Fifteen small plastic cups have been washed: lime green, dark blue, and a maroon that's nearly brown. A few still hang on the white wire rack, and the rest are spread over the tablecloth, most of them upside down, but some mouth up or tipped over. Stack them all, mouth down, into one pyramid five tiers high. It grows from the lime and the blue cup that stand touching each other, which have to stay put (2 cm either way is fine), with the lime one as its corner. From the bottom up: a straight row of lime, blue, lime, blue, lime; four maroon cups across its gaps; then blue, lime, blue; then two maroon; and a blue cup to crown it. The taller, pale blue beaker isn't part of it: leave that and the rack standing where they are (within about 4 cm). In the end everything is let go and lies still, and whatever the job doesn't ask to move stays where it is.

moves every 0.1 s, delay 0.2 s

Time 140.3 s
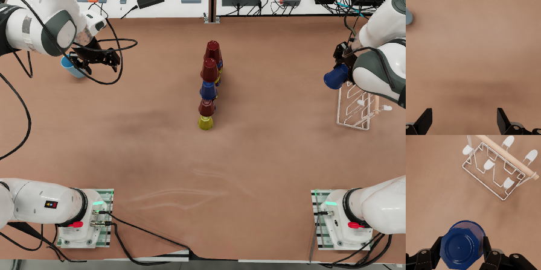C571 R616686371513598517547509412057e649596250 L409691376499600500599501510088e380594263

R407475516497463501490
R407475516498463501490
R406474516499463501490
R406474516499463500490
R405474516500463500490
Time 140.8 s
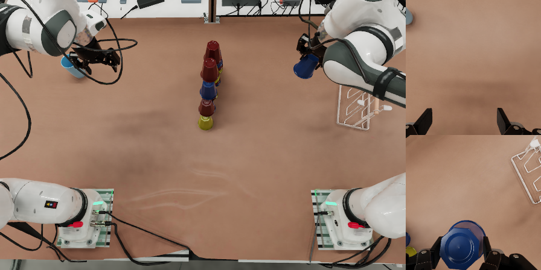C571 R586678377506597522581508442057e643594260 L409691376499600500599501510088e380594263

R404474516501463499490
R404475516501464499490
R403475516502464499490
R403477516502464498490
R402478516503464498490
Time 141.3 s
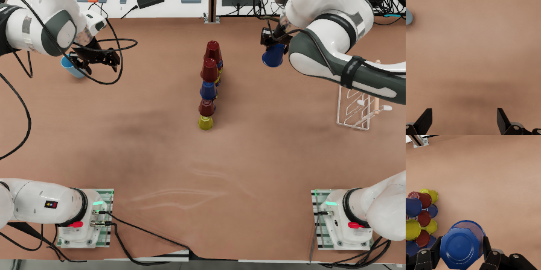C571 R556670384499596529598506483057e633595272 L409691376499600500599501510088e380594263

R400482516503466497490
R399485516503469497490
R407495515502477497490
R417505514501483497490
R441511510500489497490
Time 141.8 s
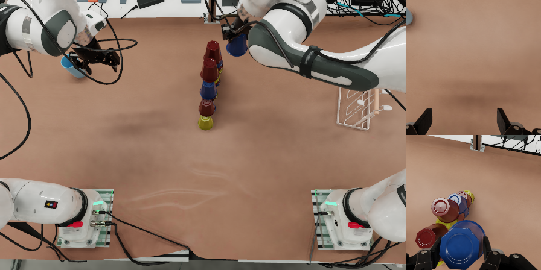C571 R524665390490594533597502524057e619600285 L409691376499600500599501510088e380594263

R460514506499493498490
R478507502499495498490
R487498498499496499490
R491491495499496500490
R492489493499497500490
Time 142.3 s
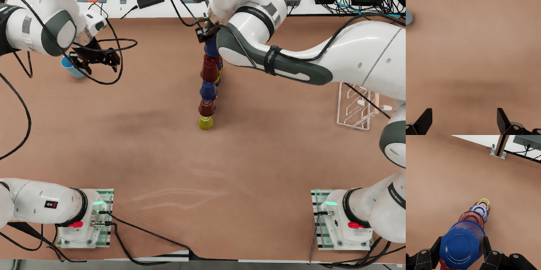C571 R508671395489594533594500533057e607608295 L409691376499600500599501510088e380594263

R493490493499497500490
R493491492499497499490
R494493492499497499490
R495496493
R496499496
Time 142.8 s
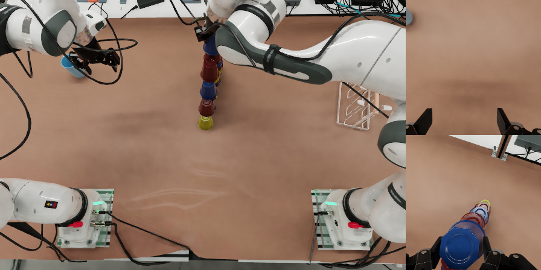C571 R507670395488594533594500535057e606608295 L409691376499600500599501510088e380594263

R498501499
R499502500
R499502501
R499502501
hold
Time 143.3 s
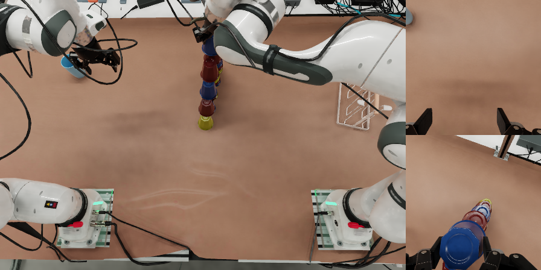C571 R506669393489594533593499536057e606608295 L409691376499600500599501510088e380594263

hold
hold
hold
R500504499499500502490
R501509499499500503490
R501517499499500504490
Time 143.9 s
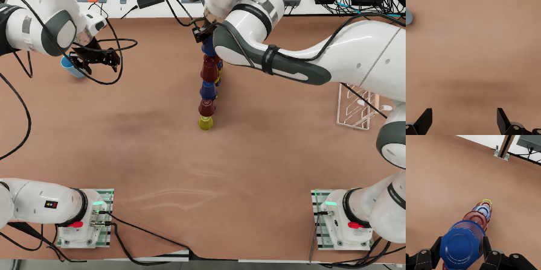C571 R505669394488594532593499536057e606609295 L409691376499600500599501510088e380594263

R502523500500500504490
R504524498500500503490
R505522497
R505514496
R504508496
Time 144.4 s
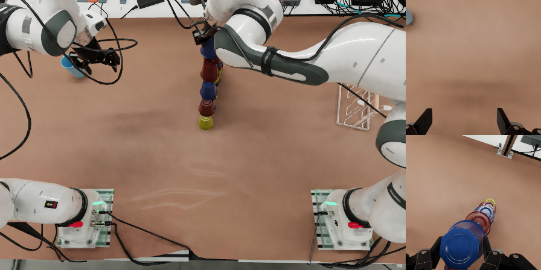C571 R505674394486594531593502536057e606609296 L409691376499600500599501510088e380594263

R504504496
R504502496
R504502496
R504502496
R504502496
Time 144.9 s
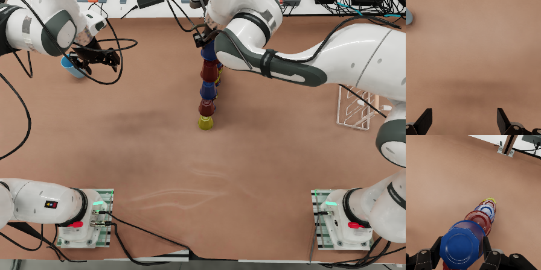C571 R505676394486594531593502536057e606609296 L409691376499600500599501510088e380594263

R505501495
R506499495
R505499495
R504499496
R501499498
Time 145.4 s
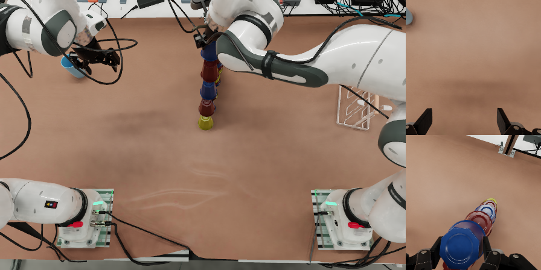C571 R505677394484594532593503536057e607608295 L409691376499600500599501510088e380594263

hold
R498499501
R498499501
R498499501
R498500501
R498500501
R498500501
R498500501
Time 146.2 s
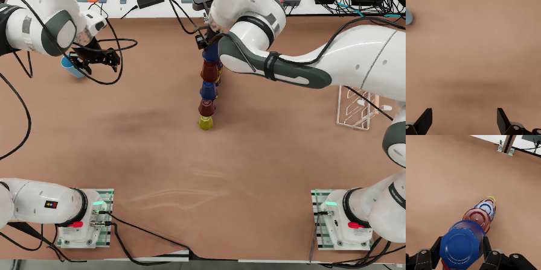C571 R506677393485594531593503536057e608607294 L409691376499600500599501510088e380594263

R498500501
R498500501500500500530
R498500501500500500530
R498499501500500500530
R498499501500500500522
R499494500500500500509
R500488498
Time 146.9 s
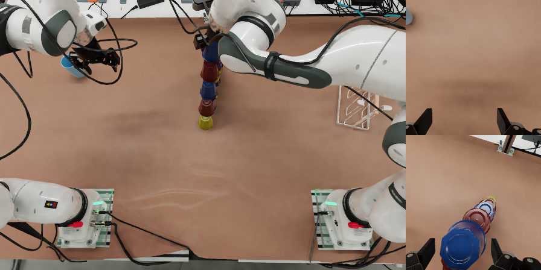C571 R506677393485594531593503536083e608607294 L409691376499600500599501510088e380594263

R502472493
R506458488
R516441478
R525430470
R534437464
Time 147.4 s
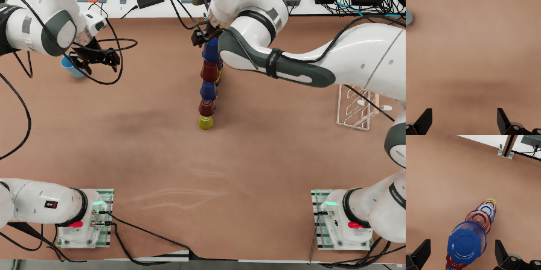C571 R506670392484593532593504536087e609606293 L409691376499600500599501510088e380594263

R539449462
R533476469
R527501477
R519514485
R513516491
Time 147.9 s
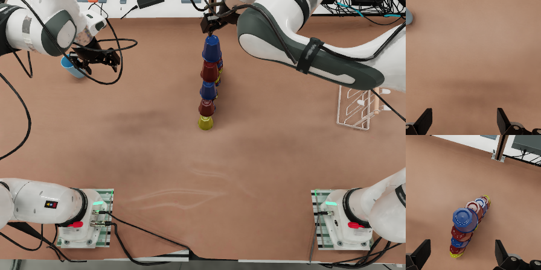C571 R514648383483593533594505534087e617600284 L409691376499600500599501510088e380594263

R508511495
R507506497
R507502497
R507501497
R506500498
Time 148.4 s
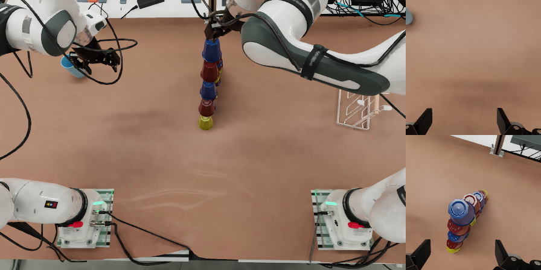C571 R516652380485594532594504535087e619599282 L409691376499600500599501510088e380594263

R505500499
R502500500
hold
hold
R498501501
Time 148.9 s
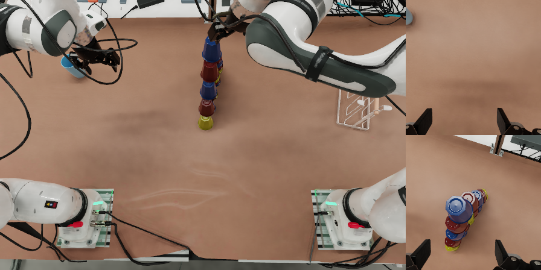C571 R519651379485594532593503536087e620598281 L409691376499600500599501510088e380594263

R498500501
R498500501
R498500501
R498500501
R498500501
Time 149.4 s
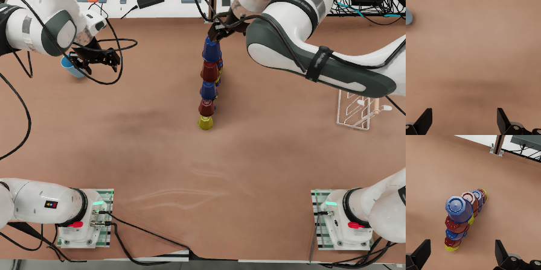C571 R519652379485594532593503536087e621598281 L409691376499600500599501510088e380594263

R498500501
R498500501
R498500501
R498500501
R498500501
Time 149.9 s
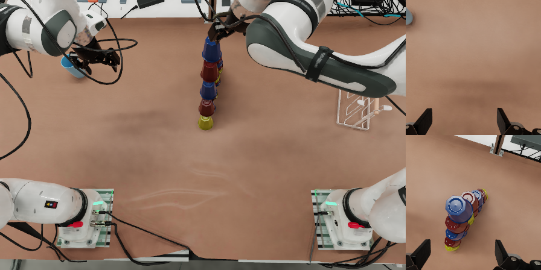C571 R519652379485594531593503536087e621598281 L409691376499600500599501510088e380594263

R498500501
R498500501
R498500501
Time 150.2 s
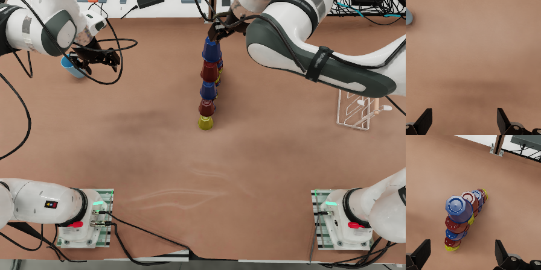C571 R519652379485594531593503536087e621598281 L409691376499600500599501510088e380594263

R498500501
R498500501
R498500501
done
